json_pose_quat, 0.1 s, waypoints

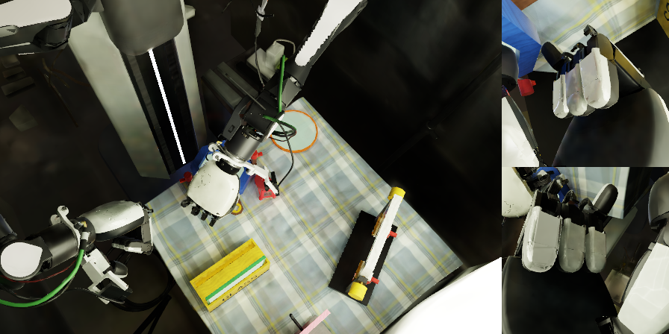R 340 -297 113, -7 -17 -98, 26 -95 14, 35, tips 45 102 68, 46 41 74, 24 75 6, 38 73 -9, 50 73 -26. L 289 -88 26, -61 -14 -78, 38 -91 -13, 27, tips 38 -99 72, 39 -45 74, 23 -73 11, 38 -72 -3, 48 -73 -18. Camera 631 -245 924, -34 26 -90, 61 79 0
{"right": {"position": [0.340, -0.297, 0.113], "rotation": [0.079, 0.987, 0.129, -0.048], "gripper": 0.035, "thumb": [0.045, 0.102, 0.068], "index": [0.046, 0.041, 0.074], "middle": [0.024, 0.075, 0.006], "ring": [0.038, 0.073, -0.009], "little": [0.050, 0.073, -0.026]}, "left": {"position": [0.289, -0.088, 0.026], "rotation": [0.000, 0.922, 0.206, -0.329], "gripper": 0.027, "thumb": [0.038, -0.099, 0.072], "index": [0.039, -0.045, 0.074], "middle": [0.023, -0.073, 0.011], "ring": [0.038, -0.072, -0.003], "little": [0.048, -0.073, -0.018]}}

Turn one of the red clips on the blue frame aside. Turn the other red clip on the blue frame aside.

{"right": {"position": [0.318, -0.261, 0.106], "rotation": [0.058, 0.981, 0.174, -0.069], "gripper": 0.040, "thumb": [0.045, 0.101, 0.067], "index": [0.046, 0.043, 0.073]}, "left": {"position": [0.291, -0.082, 0.055], "rotation": [-0.006, 0.920, 0.213, -0.329], "gripper": 0.034, "thumb": [0.038, -0.098, 0.072]}}
